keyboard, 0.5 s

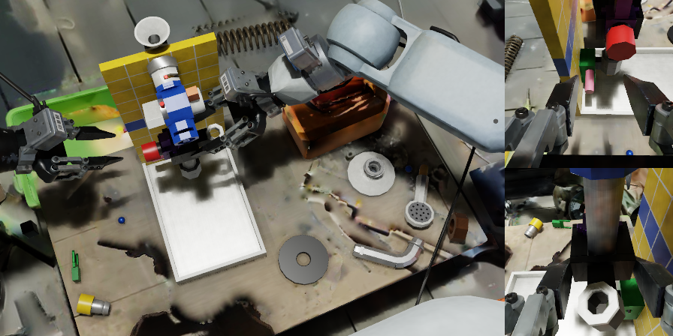R -92 813 383, -82 50 -28, -32 0 95, 50. L -210 802 364, 76 58 30, 35 3 -94, 39. Camera 984, 0 92 38, 100 0 0

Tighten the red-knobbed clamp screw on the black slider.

R> x42 L> d12 r7 s9 k9 e1 l7
